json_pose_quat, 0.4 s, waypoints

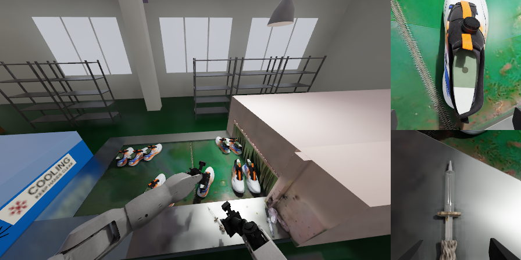R 423 -99 153, 55 35 -76, 54 -84 0, 49. L 636 31 223, 51 -19 -84, -38 -93 -2, 89. Base. Camera 149 61 938, 84 0 -54, -1 -100 -2
{"right": {"position": [0.423, -0.099, 0.153], "rotation": [0.095, -0.900, -0.263, -0.334], "gripper": 0.049}, "left": {"position": [0.636, 0.031, 0.223], "rotation": [0.046, 0.941, -0.187, 0.279], "gripper": 0.089}, "base": [0.000, 0.000, 0.000]}

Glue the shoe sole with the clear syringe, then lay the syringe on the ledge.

{"right": {"rotation": [0.097, -0.901, -0.263, -0.332], "gripper": 0.051}, "left": {"position": [0.637, 0.031, 0.225], "rotation": [0.041, 0.940, -0.187, 0.284]}}
